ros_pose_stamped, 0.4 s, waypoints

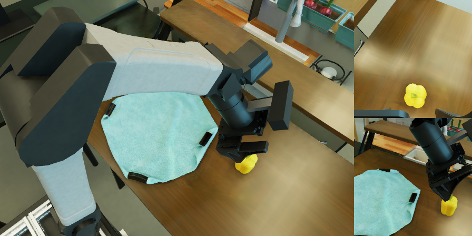R 362 -101 89, 27 -54 -80, -88 -47 2, 74. Camera 68 -212 619, 37 41 -83, 74 -67 0
pose: {position: {x: 0.3619, y: -0.1005, z: 0.0893}, orientation: {x: 0.816, y: -0.484, z: 0.266, w: 0.170}}
gripper: {position: 0.0740}

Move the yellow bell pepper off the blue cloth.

pose: {position: {x: 0.3685, y: -0.1245, z: 0.0319}, orientation: {x: 0.780, y: -0.587, z: 0.168, w: 0.139}}
